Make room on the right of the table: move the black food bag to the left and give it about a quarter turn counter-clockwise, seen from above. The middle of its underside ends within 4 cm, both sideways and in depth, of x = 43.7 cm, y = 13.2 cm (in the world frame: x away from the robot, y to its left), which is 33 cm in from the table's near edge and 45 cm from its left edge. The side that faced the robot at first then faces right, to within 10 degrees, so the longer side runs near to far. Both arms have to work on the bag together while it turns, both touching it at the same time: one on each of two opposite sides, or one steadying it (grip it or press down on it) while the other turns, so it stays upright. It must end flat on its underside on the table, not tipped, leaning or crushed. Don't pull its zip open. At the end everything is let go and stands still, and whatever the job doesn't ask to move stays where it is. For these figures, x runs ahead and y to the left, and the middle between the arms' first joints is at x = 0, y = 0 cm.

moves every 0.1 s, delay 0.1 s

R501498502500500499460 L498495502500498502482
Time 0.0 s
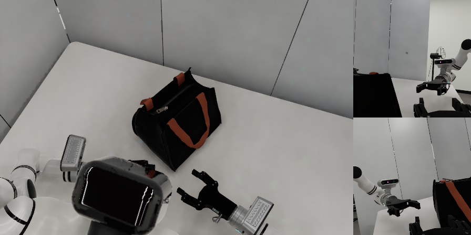C559 R510720337419501559558514580062e554676271 L489718337600501492492494401062e418678310

R502496505500501499460 L497491505499496505482
R500492507499502499460 L496483506498493508489
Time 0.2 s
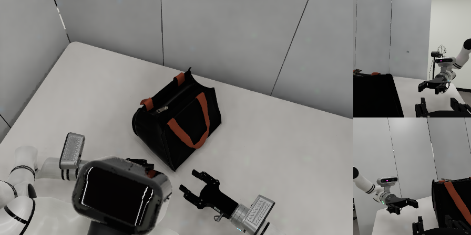C559 R511720339419502559559513580031e551677270 L487716339600505494494493400046e420680304

R501490511499502498469 L494478509498492510500
R501489513500503497481 L493474512499490511500
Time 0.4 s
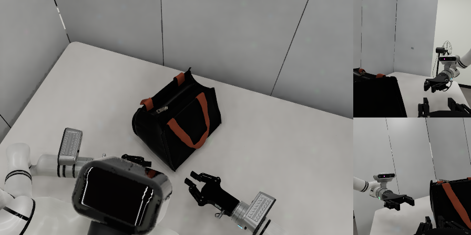C559 R512718341420504560560513579005e547678269 L487712340599513498500490400045e421681296

R503490515499503497500 L490475518499488513500
R506492517500504497500 L490476521499488514500
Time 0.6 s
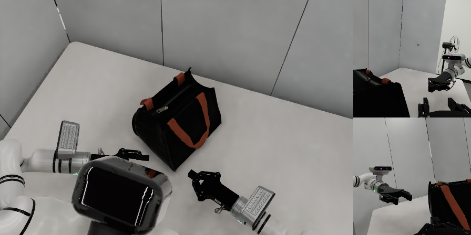C559 R512715344421507562562512578000e545679267 L485706344597523507509489401045e420681289

R507495518499504496500 L491477523498489514500
R506497519499503496500 L493480525498489514500e484497500
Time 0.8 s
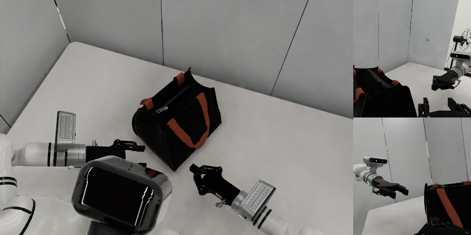C559 R513714348423509563564511576000e544680265 L483701349594532514519488402045e418681287

R507498519499503496500 L494482527499489515500e477496508
R506500520499503496500 L493485529499490516500
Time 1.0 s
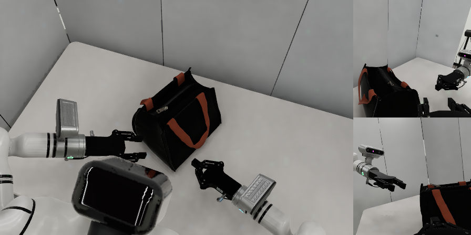C559 R515714351425512565566510574000e544680265 L482698354588542521528487405045e415680289

R506501519500503496500 L496486531500491515500
R505501519499503497500 L500488533500491515500
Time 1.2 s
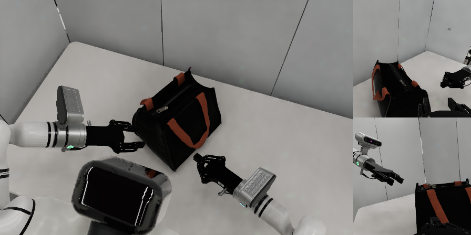C559 R516714355427514567568508573000e544679266 L481695361581552526537489408045e412680295

R505502520499503496500e508498501 L501491533500491515500e484488550
R505504519499502496500e510498501 L504493534500491516500e489484555
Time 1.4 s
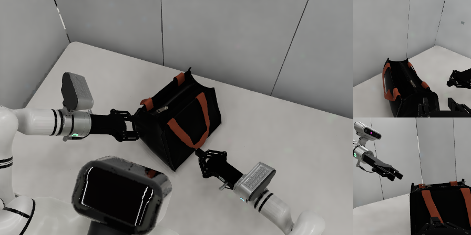C559 R516715359428517568569507572000e545679266 L482693366574560530544491411045e410678305

R510505519499503496500 L502496537500490516500
R509504520499503496500 L506497536500491515500
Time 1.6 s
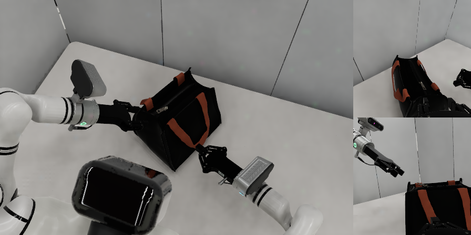C559 R519716363431519569571505570000e547679267 L482693374564569535552495415045e410674316

R506504519499503496500 L508500534499491515500
R506504519499503496500 L511501533500491515500
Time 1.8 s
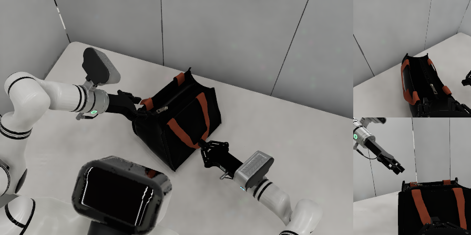C559 R520717367433521571573504568000e547678269 L483694381553576538559499419045e415670326

R506504519499503496500e509497504 L512502533499491515500
R506502518499502496500e511497503 L513504529499491514500
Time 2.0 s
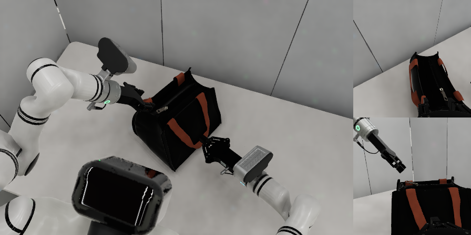C559 R520718371434524572574502567000e549678270 L484695388541582540564505424044e422665334

R509501517499503496500 L513504525500492512500
R506500513499502497500 L511503518499494509500
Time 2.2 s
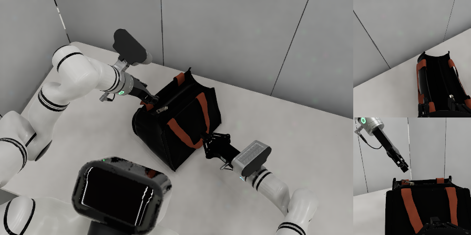C559 R523718374437526573576501565000e550677271 L486696393531585542569510428044e428661339

R502500509 L509502513499496507500
R501500505 L506501506500498503500
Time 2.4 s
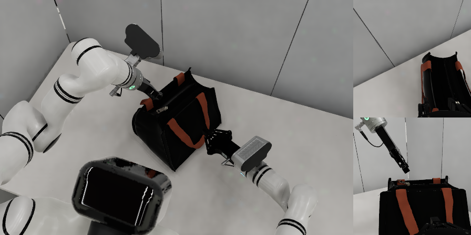C559 R522718376437527573576501565000e550677272 L488697396525588542570513430044e432658341

R501499503e504500497 L504499501
Re503500495
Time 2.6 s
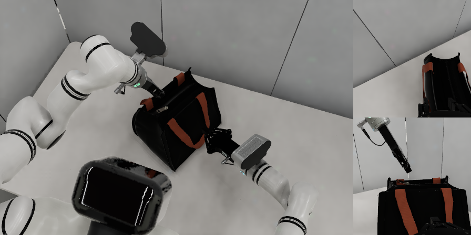C559 R522718377437527573576500566000e551676272 L489697396524587542571514431044e434657342

R503500500
R502501500
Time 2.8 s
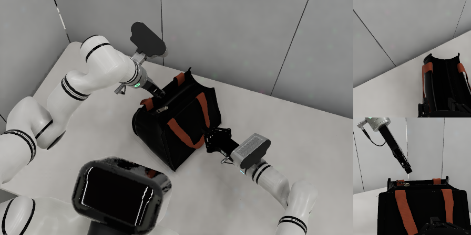C559 R523718377437527573576500565000e552676272 L489697396525587542571514431044e434657342

hold
hold
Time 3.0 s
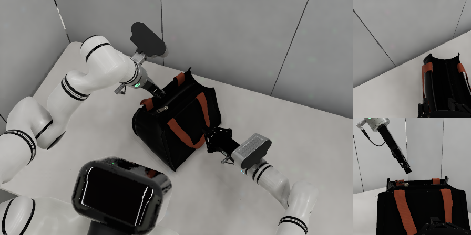C559 R523718377437527573576500565000e551676272 L489697396525587542571514431044e434657342

hold
R493501506500501499500 L503513506
R487501512 L506523512
R487499509 L504519508
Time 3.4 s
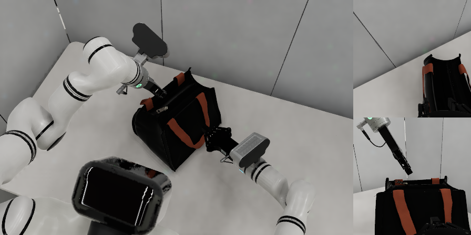C559 R521718379438528574577500564000e550676273 L490701399524587542571514431044e434658341

R489499508 L504515507
R490500508e504498502 L504516507e496498502
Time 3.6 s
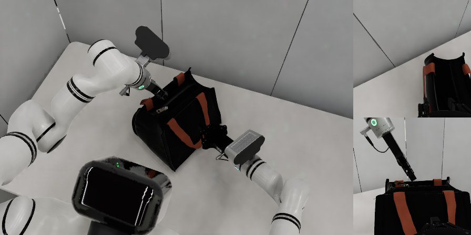C559 R519718380438528574577500564000e550676274 L491704400525587542571514431044e434659341

R489499508e505498502 L503516506e495497503
R495498508 L502511508
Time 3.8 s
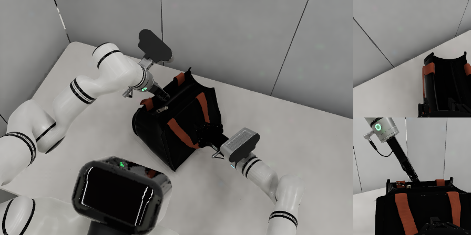C559 R516718382438528573576500565000e550676274 L492708401525587542570514430044e433658341

R497499505 L501508506
R495499504 L501506503
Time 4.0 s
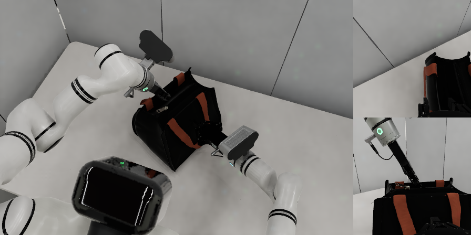C559 R516718383438528574577500564000e550676275 L492709403525587542571513431044e433658341

R495499504 L502506503
R494498504e507498499 L501507503
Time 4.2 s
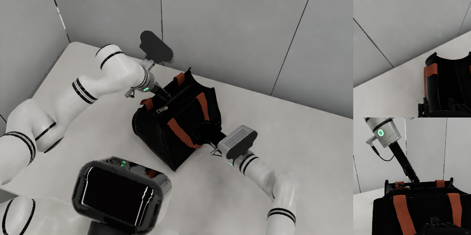C559 R515718383438528573576500564000e551676275 L493711403525587542571513431044e433659341

R495498504e508498498 L501506503
R500499504 L502506503e497496504
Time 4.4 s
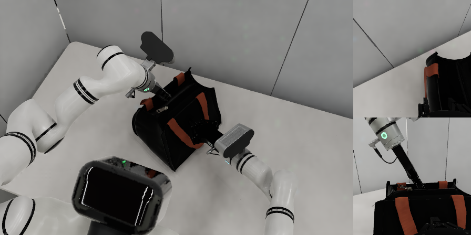C559 R513718384438528573576500565000e552675275 L493712404525587542571513431044e433658341

R499500504 L502506503e497495504
R497499502 L500502504
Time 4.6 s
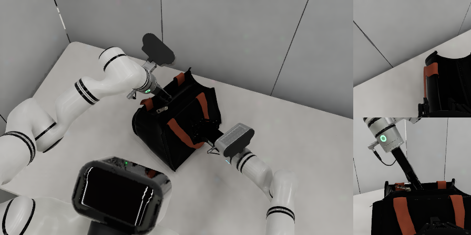C559 R514718385438528574577500564000e552675276 L493713404525587542571513430044e433658341

R497498501 L500500502500500501460
R498498501e504499498 L500500500500501501460
